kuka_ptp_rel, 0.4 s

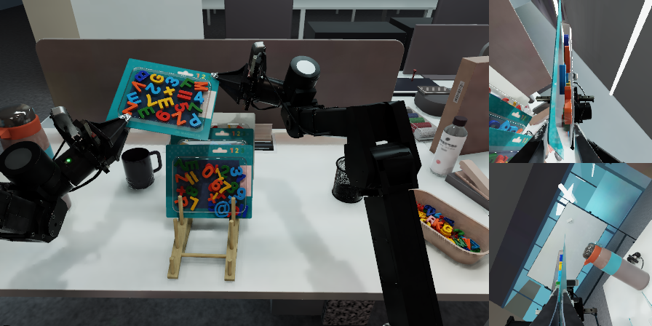R joints 17 129 105 51 -64 86, 498 7 337, 12 97 22, 50 13 -86, 2. L joints -4 81 29 78 34 -79, 369 176 292, 72 -60 34, -51 -13 85, 22. Camera -212 -47 581, 84 -1 -55, -1 -100 0

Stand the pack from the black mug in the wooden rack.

R: PTP_REL {A1 -0.33, A2 -1.51, A3 -2.65, A4 0.80, A5 -0.63, A6 -2.84}
R: GRIP(0.0)
L: PTP_REL {A1 3.32, A2 -6.82, A3 -8.87, A4 2.87, A5 2.95, A6 -1.76}
L: GRIP(22.0)
